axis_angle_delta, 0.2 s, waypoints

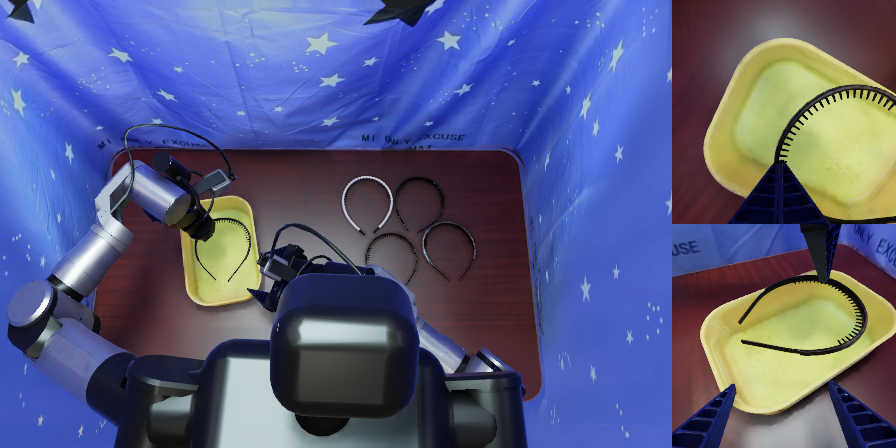R 293 160 90, 27 82 -50, 95 -31 0, 79. L 396 281 94, 14 -16 -98, -75 -66 0, 2. Camera -12 -23 1339, 32 1 -95, 3 -100 0

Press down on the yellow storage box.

right position: -0.7 1.3 -0.9; rotation: -0.02 -0.01 1.00 1.9; gripper: 7.8
left position: 0.2 1.2 -0.1; rotation: -0.02 0.01 -1.00 1.0; gripper: 0.0
